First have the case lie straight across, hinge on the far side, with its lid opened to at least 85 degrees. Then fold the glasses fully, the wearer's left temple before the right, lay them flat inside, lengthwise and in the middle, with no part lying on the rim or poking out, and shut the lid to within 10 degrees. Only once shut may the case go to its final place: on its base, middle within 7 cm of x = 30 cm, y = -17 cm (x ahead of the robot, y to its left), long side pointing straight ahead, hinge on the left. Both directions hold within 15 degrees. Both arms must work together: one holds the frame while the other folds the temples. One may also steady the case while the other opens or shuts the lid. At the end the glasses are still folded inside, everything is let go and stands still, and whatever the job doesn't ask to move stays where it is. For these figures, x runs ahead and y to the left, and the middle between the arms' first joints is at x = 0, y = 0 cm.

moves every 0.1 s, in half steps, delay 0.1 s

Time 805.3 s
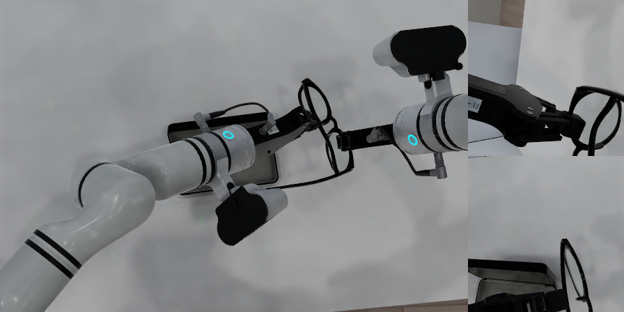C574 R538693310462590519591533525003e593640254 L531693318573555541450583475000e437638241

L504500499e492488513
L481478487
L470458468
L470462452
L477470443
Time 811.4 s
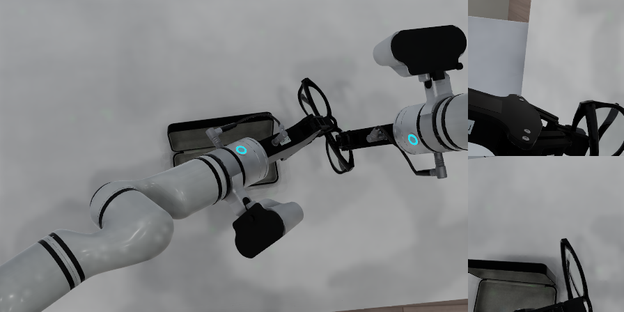C574 R538693310462590519591533525012e594640254 L534694317572551546454586477006e435634246

R514480500
R520472501500500500512
R524470501500500500511 Le497490510
R543474512491500505523 L492496497497500508495e493490507
R562482520483498510518 L482494496496502518495
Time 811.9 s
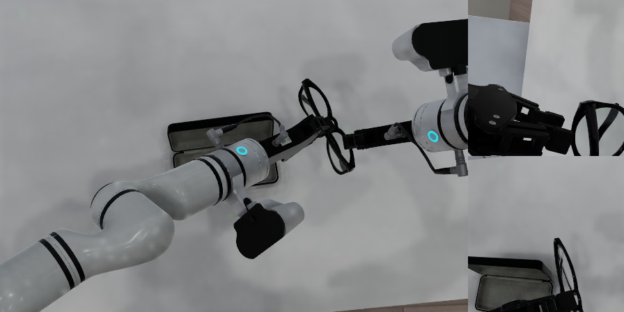C574 R544688309459590514590537524029e596636257 L534694316571553545454585474006e435633247

R550488521487500506510 L486494496500504514495
R520494519481500510500 L479498489491502519495
R505502523472496514500 L468496486486500530495
R504498529476498513500 L471494490498512530495
R497496524483500510500 L477502491506522527495
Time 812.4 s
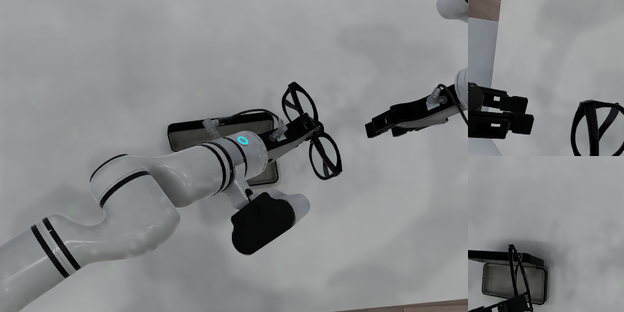C574 R551688314450587494585550516039e597627266 L528692314561569539436572473006e434629250

R498496516491500505500 L477506491509524523495
R499496510 L481506491511528522495
R501498506 L479508491512528520495
L477510493512526520495
L475512493509526521495
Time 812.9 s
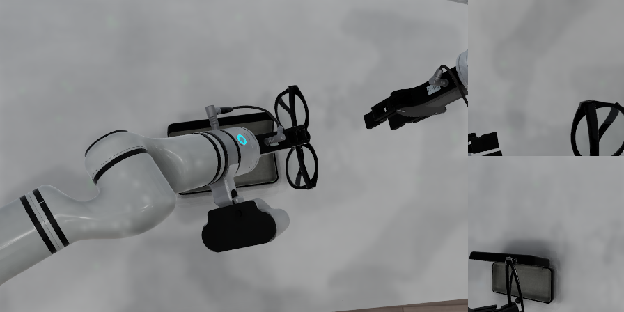C574 R551688315448585490584553514039e595623272 L523694312555577533419559499006e433621256

L477510493509526521495
L476508495512526520495
L477510493511526522495
L477512493511526522495
L479510493512528520495
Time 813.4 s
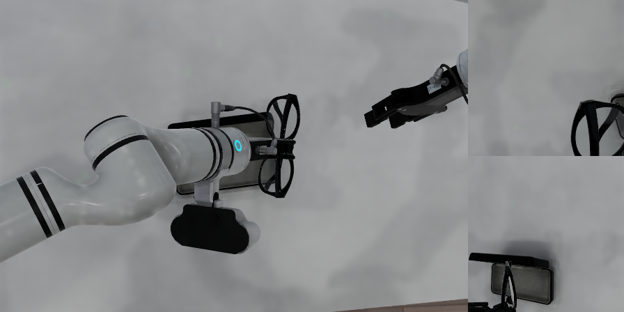C574 R551688316448585491584553514039e595623272 L518696309548583528413541527006e433615260

L474510495511526522495
L474510495511526522495
L477510493511528522495
L477510491511526522495
L479508491512528520495e505492505
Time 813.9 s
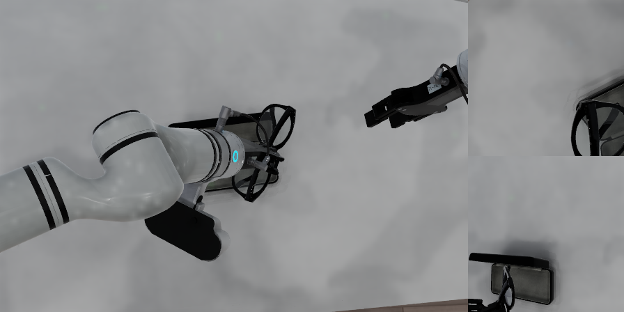C574 R551688316448585491584552514039e595623272 L512699307538589526417520553006e435610262

L479508493512528520495e505492505
L479510493512526520495
L481510491511528522495
L476510495511528522495
L480510495513528522495
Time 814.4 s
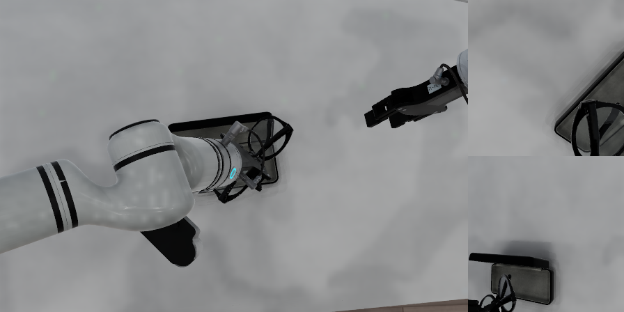C574 R551688316448585491584552514039e595623272 L508701305528592526433499574006e437607264

L480510497513526522495
L484510496512528520495
L484514496512528520495
L484514496511528522495
L482528498511530522495
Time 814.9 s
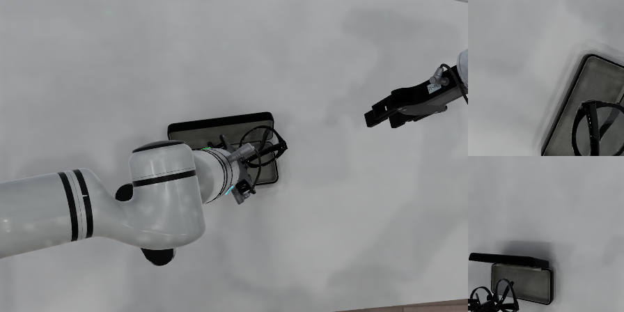C574 R551688316448585491584552514039e595623272 L503704305518593531456479587006e440606265

L480540501512528520495e511528493
L484528500507514511495e503528492
L492528501505510509495
L493530507507512511495
L493530505505512509495
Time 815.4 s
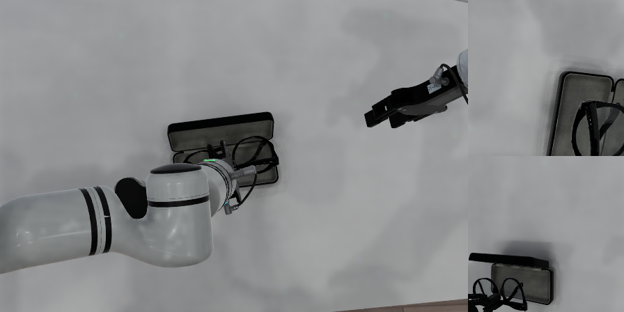C574 R551688316448585491584552514039e595623272 L499712305511593536475468591006e443610264

L497524506503510506495e505526491
L495520505503506506495e502528488
L496518499501504504495
L496514501501506504495
L495514505503506504495
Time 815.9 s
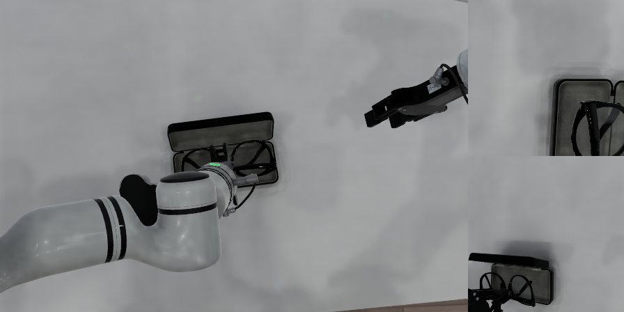C574 R551688316448585491584552514039e595623272 L499717307510592537484465592006e445615262

L496514503503506504495
L498514502501506504495e501520490
L498510502e499520490
L496506497
hold
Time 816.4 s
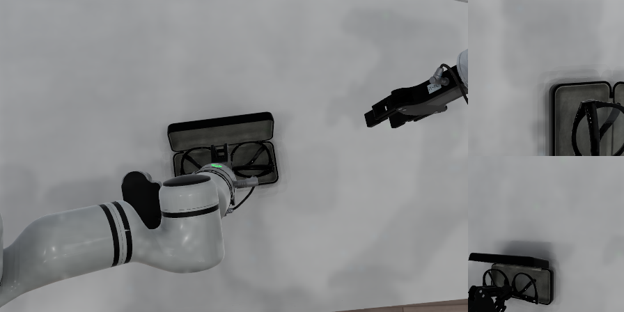C574 R551688316448585491584552514039e595623272 L498719307509592538488463592006e446618261

hold
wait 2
L498514500500498498495
L498524500
L499524496498498498495
L503520496496500497495
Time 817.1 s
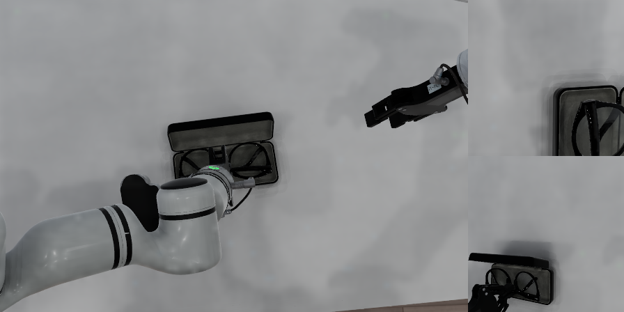C574 R551688316448585491584552514039e595623272 L498722307510592538486463592006e446620260

L501518496494500499495
L501516496
L503510494492500499495
L503506492488500498495
L503504496480498497495
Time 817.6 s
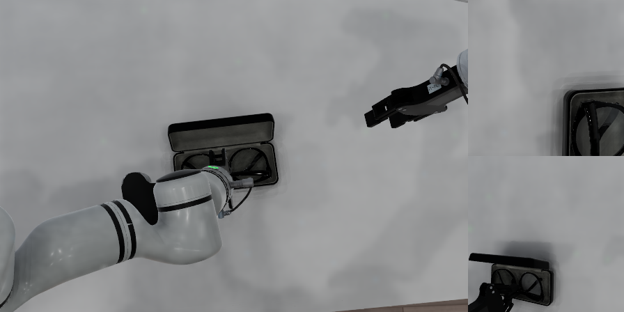C574 R551688316448585491584552514039e595623272 L498726306510594532487469594006e448620260

L502504498474498497495
L504502501480496495495
L504502499488496496495
L504504499494498499495
L502506500
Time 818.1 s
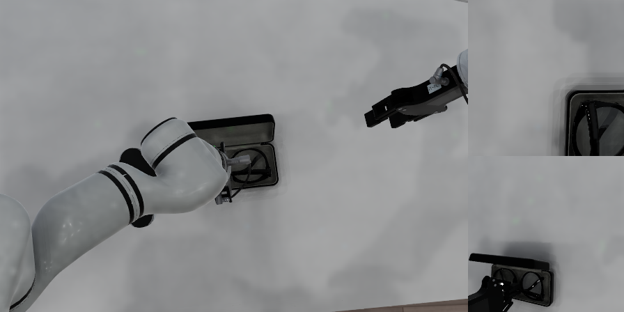C574 R551688316448585491584552514039e595623272 L498726306512598518486483598006e452619261

L502504500500500500514
L502502500500500498509
L502502500500500498506
hold
hold
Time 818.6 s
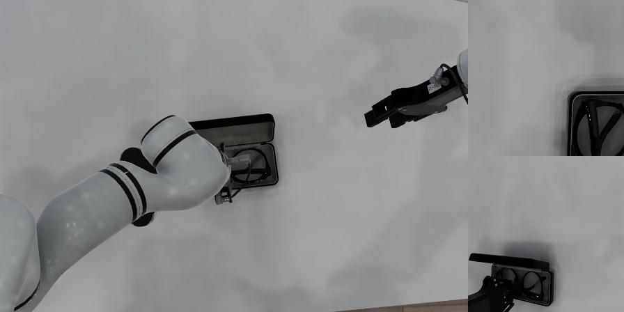C574 R551688316448585491584552514039e594623272 L498727306512598518486484598012e452619261

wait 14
R479506507505502495500 L500484498
R459512517511504489500 L497466494
R441520520514502488500 L485458494500500498518
R438524524514504484500 L478460495502500498517
R434520524514502486500 L476464495503498496510
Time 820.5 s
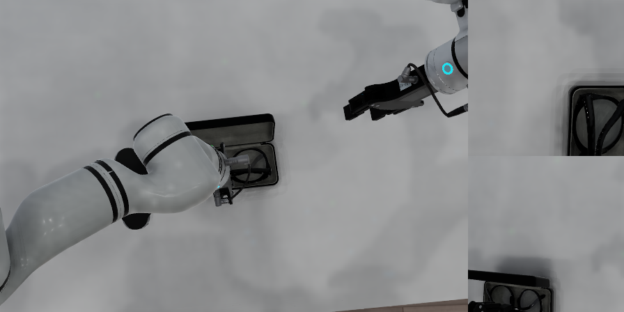C574 R542691321458591501590542514039e590627271 L497719304514597518485484598028e444615262

R434518524514502486500 L471456490503498492500
R436520526514504484500 L459446489503498490500
R432516525516502486500 L457444490505498491500
R432518523516502486500 L447454491506496487500
R432518525516502486500 L439464490507496481500
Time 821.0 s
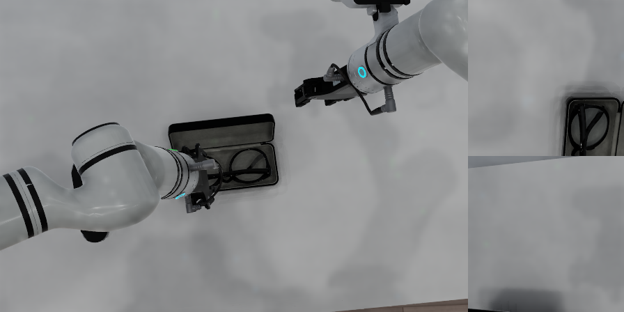C574 R526696328472595515595526515039e577630273 L490706300525594522484482597029e425609258

R432518523514502486500 L431470491507494481500
R433520519514504484500 L431474489505494480500
R429522515516504484500 L429478489505494480500
R432522511514502486500 L433482491504492482500
R437526502511500489500 L448486493502492486500
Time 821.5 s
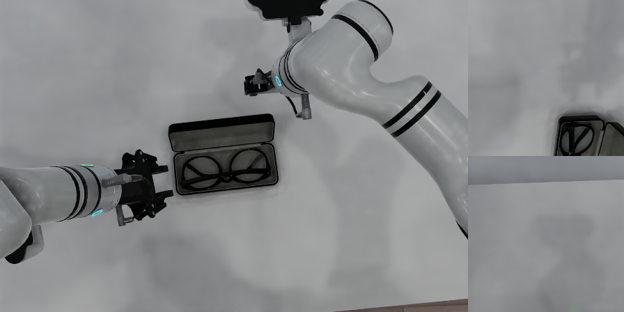C574 R509703334488595530599509512039e559629274 L472700297541587528477480595029e405606242

R444526495509500493500 L466490496501494490500
R453524490505500493500 L476492497501496494500
R463518493505500495500 L480494497501498496500
R469512494504498497500e477486503 L484496500501498496500e491508479
R479512493503500496500e483484506 L490500501e494510485
